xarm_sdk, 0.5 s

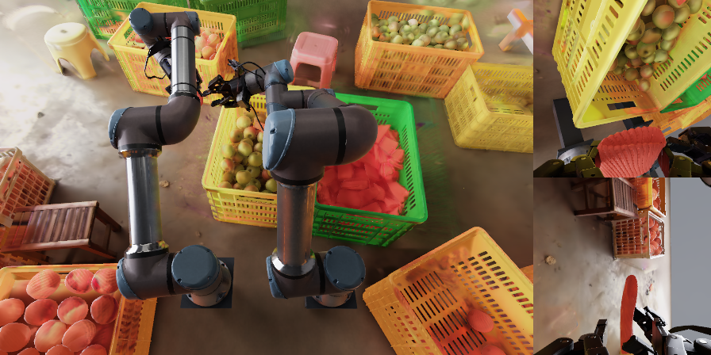R 604 222 527, 7 88 -47, 4 46 88, 48. L 627 287 498, -67 -55 -49, 36 -82 44, 60. Camera -187 24 1305, 51 -1 -86, 0 -100 2
right.set_servo_cartesian([604.4, 222.1, 527.4, 117.8, -0.1, 175.2])
right.set_gripper_position(470)
left.set_servo_cartesian([627.2, 286.6, 497.5, 138.2, 48.9, -10.4])
left.set_gripper_position(586)

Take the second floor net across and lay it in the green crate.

right.set_servo_cartesian([608.4, 273.5, 499.6, 117.9, 0.0, 175.1])
right.set_gripper_position(466)
left.set_servo_cartesian([627.3, 286.6, 497.3, 138.2, 48.8, -10.4])
left.set_gripper_position(426)
